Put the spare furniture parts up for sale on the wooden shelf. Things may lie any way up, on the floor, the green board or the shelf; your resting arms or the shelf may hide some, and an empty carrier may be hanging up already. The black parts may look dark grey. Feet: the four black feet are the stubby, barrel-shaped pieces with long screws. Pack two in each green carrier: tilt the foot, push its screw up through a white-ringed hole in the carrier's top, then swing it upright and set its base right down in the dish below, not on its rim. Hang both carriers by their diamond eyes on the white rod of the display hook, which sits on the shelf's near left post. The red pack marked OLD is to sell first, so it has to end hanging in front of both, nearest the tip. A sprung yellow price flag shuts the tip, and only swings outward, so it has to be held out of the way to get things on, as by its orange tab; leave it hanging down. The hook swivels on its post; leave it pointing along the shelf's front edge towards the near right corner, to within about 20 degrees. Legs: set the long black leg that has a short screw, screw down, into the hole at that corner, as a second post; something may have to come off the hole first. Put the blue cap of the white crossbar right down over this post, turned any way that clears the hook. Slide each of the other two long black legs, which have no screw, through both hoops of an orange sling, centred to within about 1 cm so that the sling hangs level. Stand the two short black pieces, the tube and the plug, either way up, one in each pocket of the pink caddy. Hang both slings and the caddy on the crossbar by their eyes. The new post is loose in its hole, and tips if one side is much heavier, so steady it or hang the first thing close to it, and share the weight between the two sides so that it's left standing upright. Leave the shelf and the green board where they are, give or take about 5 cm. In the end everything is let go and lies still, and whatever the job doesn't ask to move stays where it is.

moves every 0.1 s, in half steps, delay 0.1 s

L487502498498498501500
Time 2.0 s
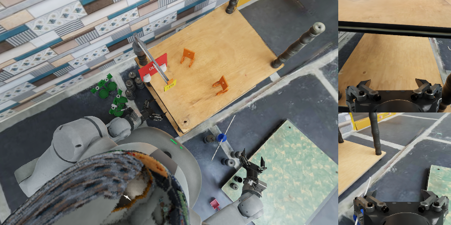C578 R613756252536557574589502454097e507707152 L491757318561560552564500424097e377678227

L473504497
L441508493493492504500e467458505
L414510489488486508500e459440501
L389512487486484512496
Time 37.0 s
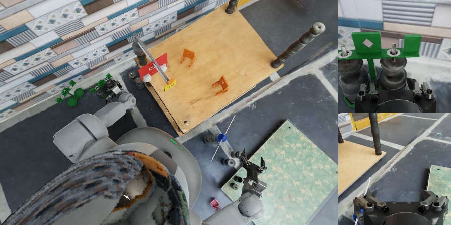C578 R613756252536557574589502454097e507707152 L397804369444558558572501569058e399705266

L503502500500500500506
hold
hold
hold
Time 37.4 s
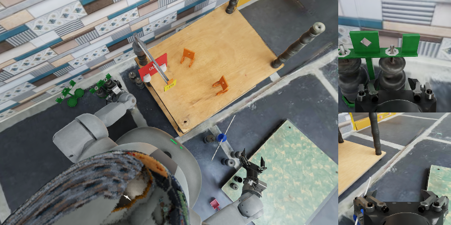C578 R613756252536557574589502454097e507707152 L397805369444559558572500569066e399705265

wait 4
L508492491
L515482484
L538464467500506500500
L553450454499510498500
L573440456496522498500
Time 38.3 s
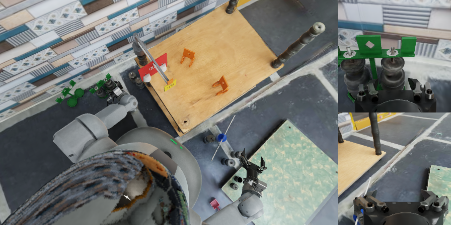C578 R613756252536557574589502454097e507707152 L401799364444558559573501568066e396703263

L585428470497534500500
L584430484499542498500
L579440490497546497500e443454486
L573456493499550498500e442450494
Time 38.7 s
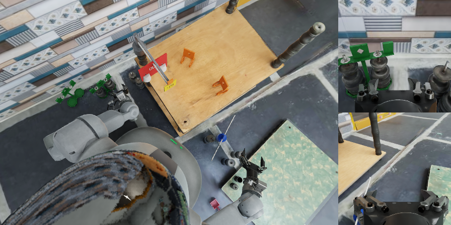C578 R613756252536557574589502454097e507707152 L416787358460560569588503548066e385696258

L570470493500552497500
L572486486502554499494
L577496479502556499494
L574508479502548499494
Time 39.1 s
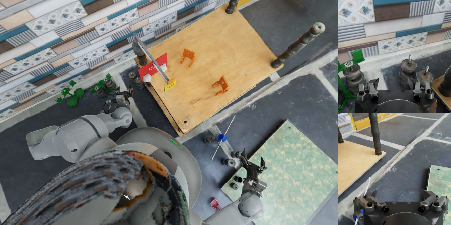C578 R613756252536557574589502454097e507707152 L432782357490560580599502511063e375686259

L566510488502540499500
L552520503502530499500
L538524520503522500500e507510518
L521522524503514500500e510512512
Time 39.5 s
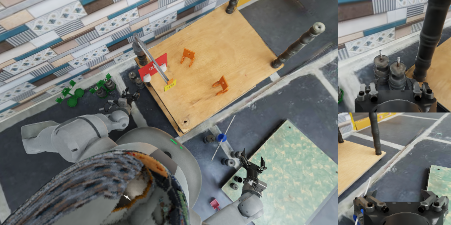C578 R613756252536557574589502454097e507707152 L445784356513558580599500484059e372683264

L507518520500508500500
L502510511
L500504506
hold
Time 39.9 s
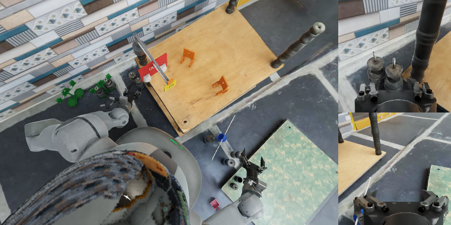C578 R613756252536557574589502454097e507707152 L447787359517558580598501479059e374684267

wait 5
L506514519
L510524533
L508524538
L507524526
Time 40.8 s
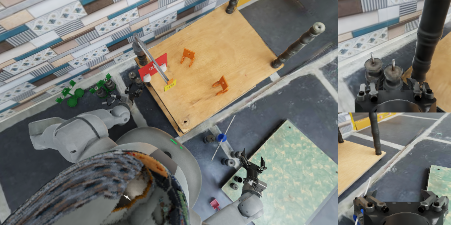C578 R613756252536557574589502454097e507707152 L449790364517558580598500479059e376687268

L503514513
L501512510
L502514511
L503512513
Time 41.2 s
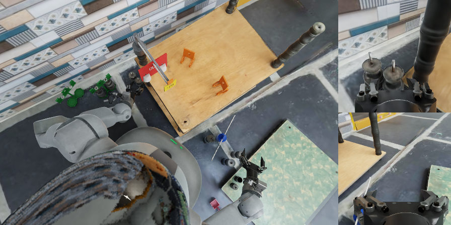C578 R613756252536557574589502454097e507707152 L450793367517558580598501479059e379689270

L502510509
L502510509
L501510510
L502510511
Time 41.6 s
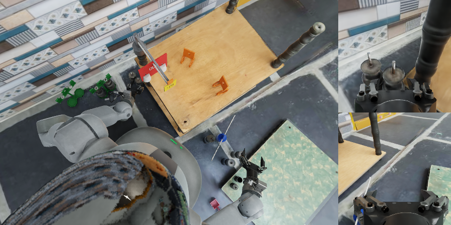C578 R613756252536557574589502454097e507707152 L450794370517558580598501479059e380691271

L502508506
L502504499500500500460
L500504497500500500460
L500502497500500500460
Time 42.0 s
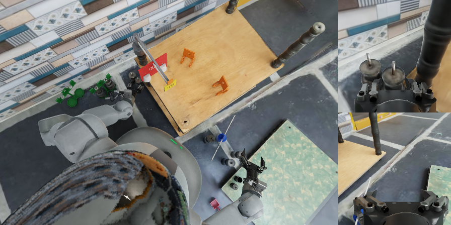C578 R613756252536557574589502454097e507707152 L450795371517558580598501479050e382692272

L500502497500500500460
L500502497500500500460
hold
L500502497
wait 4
L494494487
L490484477
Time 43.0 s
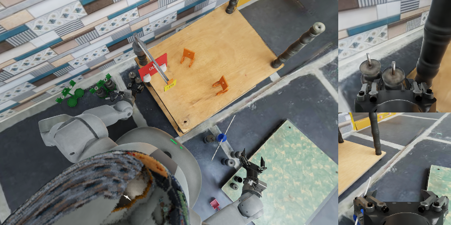C578 R613756252536557574589502454097e507707152 L450795371517557580598500479051e381691271

L477462454497498500490
L468438441499496498490
L460418426496492495490
L454410416492486494490
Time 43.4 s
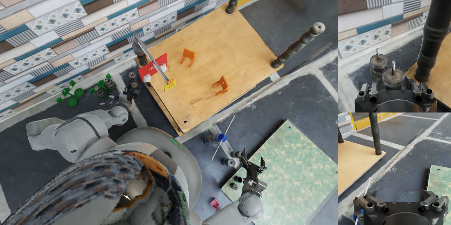C578 R613756252536557574589502454097e507707152 L444789359515560579598500481051e373683266

L445402423487480490490
L440402430482474489490
L430410449480468489490e457404444
L428422462477466485490e468408441
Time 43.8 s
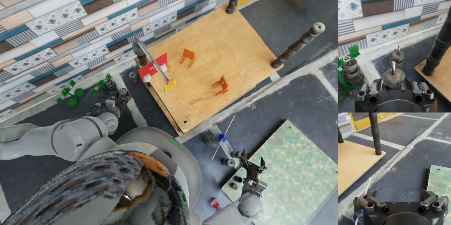C578 R613756252536557574589502454097e507707152 L429772342505569572600494499051e361664258

L410436475477464483490
L401448480479462481490
L384466478479464481490
L377478476482466482490
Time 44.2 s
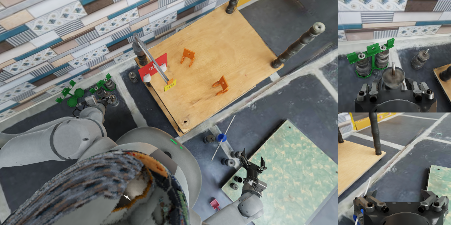C578 R613756252536557574589502454097e507707152 L409763333497582557594483529051e356645246

L363494478483466483490e510440431
L360508478484468482490e513460444
L363522488485470486490
L374534495482472489490
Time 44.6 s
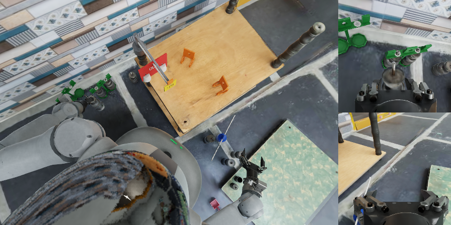C578 R613756252536557574589502454097e507707152 L384764327498590544581476553051e357634235

L406542510482476492490
L427546523484478493490
L452560539479478494490
L456572551473478497490
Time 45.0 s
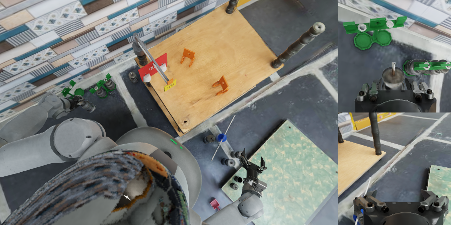C578 R613756252536557574589502454097e507707152 L367774327499595530568479570051e356639241

L472582572472480498490
L474588580470480502490e519598636
L474570567476486502490e525578613
L468548551483490502490
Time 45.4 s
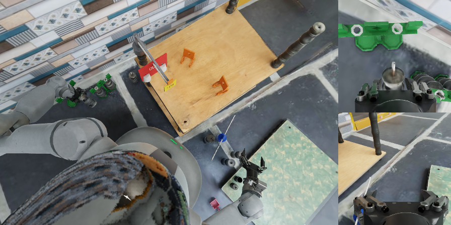C578 R613756252536557574589502454097e507707152 L363791340498600509557494582050e357655264

L468530525489492502490
L476516518494496502490
L489506509
L497498505
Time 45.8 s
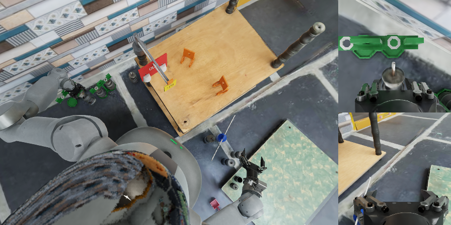C578 R613756252536557574589502454097e507707152 L358797345497600501554501584050e361662275

L501496504
L502496506
L502496506
L502496506
L502496506
L502496506
L501498504
L503498503
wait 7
L488500508
L476502515502498499490
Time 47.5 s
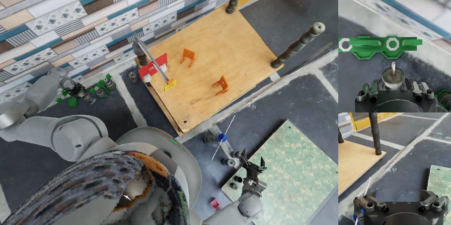C578 R613756252536557574589502454097e507707152 L358797345497600501554501584050e361662276

L467502517
L466504513
L474502512504498507490
L479500510509498513490
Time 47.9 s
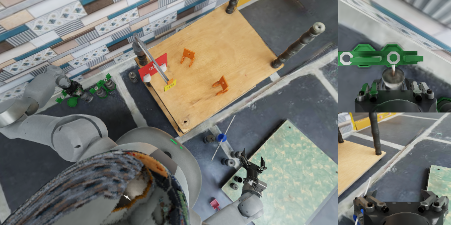C578 R613756252536557574589502454097e507707152 L353797348498600502553500585050e362662278

L491498505510500515490
L493498504510500515490e492488488
L495496507512502516490e495490491
L491494505510502518490
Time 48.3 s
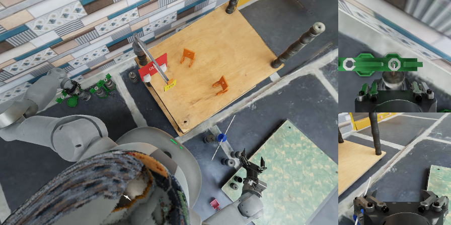C578 R613756252536557574589502454097e507707152 L348796351484598510552500586050e361661276

L494494505509502513490
L491492505507502515490
L488492505509500516490
L490492503509502513490
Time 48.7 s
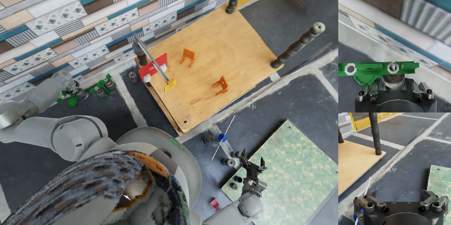C578 R613756252536557574589502454097e507707152 L345794353473595517552500585050e360660274

L490496501511502519490
L490498501515500524490
L502504499515500524490
L498504501514502525490
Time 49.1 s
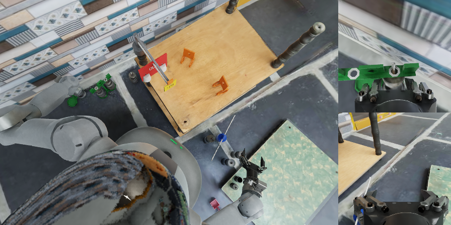C578 R613756252536557574589502454097e507707152 L342792355458587526552500585050e361662272

L501506502514502525490
L498506501515500524490e519540492
L500506500515500524490e522546489
L494504500515500524490
